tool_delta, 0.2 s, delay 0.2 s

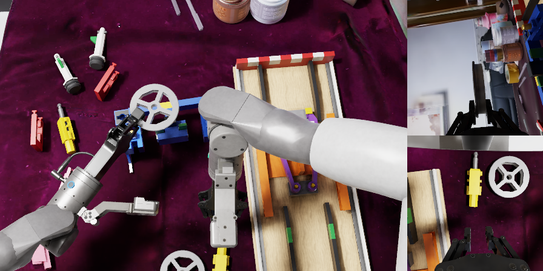R 34 1015 173, -2 92 -40, -100 -3 -1, 23. L -118 920 345, 58 -5 81, -2 100 8, 15. Camera 1113, 0 95 32, 100 0 0

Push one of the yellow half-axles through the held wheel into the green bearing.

R501496528499508507501 L500501499500500500485
